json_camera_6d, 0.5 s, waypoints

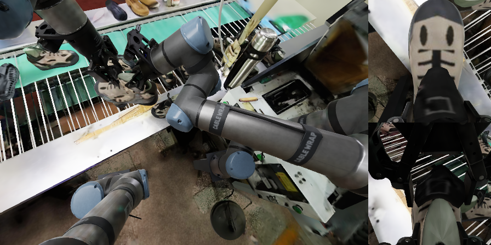R -208 -161 456, -80 14 58, 8 -94 33, 46. L -242 -172 435, 11 34 94, 6 -94 33, 66. Camera 757, 10 -32 -94
{"right": {"position": [-0.208, -0.161, 0.456], "rotation": [-0.591, -0.314, -0.743, 0.081, -0.940, 0.332], "gripper": 0.046}, "left": {"position": [-0.242, -0.172, 0.435], "rotation": [-0.993, -0.021, 0.120, 0.060, -0.942, 0.331], "gripper": 0.066}}

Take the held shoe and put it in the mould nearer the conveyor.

{"right": {"position": [-0.107, -0.173, 0.453], "rotation": [-0.455, -0.668, -0.589, 0.625, -0.711, 0.323], "gripper": 0.006}, "left": {"position": [-0.286, -0.195, 0.400], "rotation": [-0.977, -0.168, 0.135, 0.203, -0.924, 0.324], "gripper": 0.066}}
